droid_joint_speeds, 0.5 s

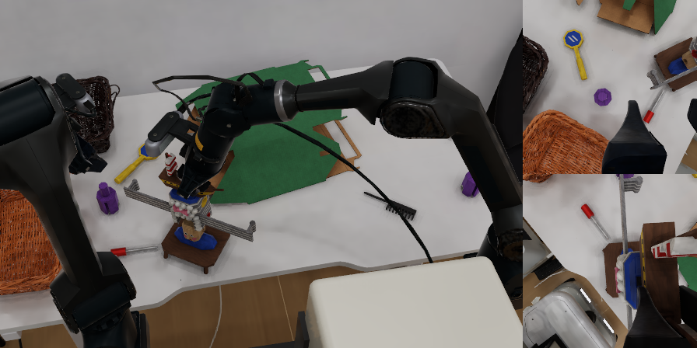R joints 65 125 -101 -9 49 14, 235 153 213, 20 27 -94, 82 -58 0, 26. L joints 27 93 -54 -40 59 107, 309 325 240, 26 -44 -86, -86 -50 0, 50. Camera -399 157 989, 63 -12 -77, -19 -98 0

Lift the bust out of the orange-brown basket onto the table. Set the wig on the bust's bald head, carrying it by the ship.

[0.00, 0.02, 0.08, -0.01, -0.12, 0.01, 1.00, 0.00, 0.00, -0.01, 0.00, 0.00, 0.00, 0.50]
